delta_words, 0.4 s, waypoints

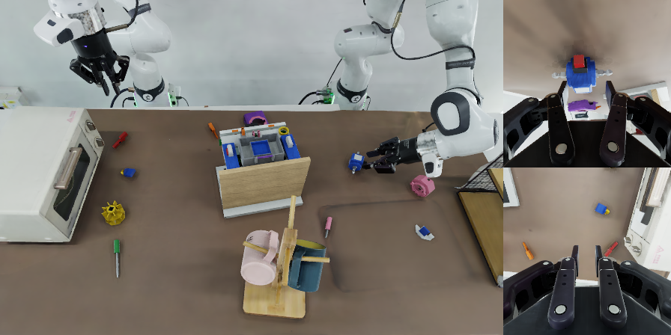R -341 538 621, 0 100 0, -99 0 -14, 22. L 402 818 620, -65 71 26, -41 -3 -91, 51. Camera 884, 2 81 58, 100 -2 0

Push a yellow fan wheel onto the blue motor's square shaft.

R right 0 open 1 L left 7 up 26 near 8 tipnear 4 cw 33 tipright 4 close 1
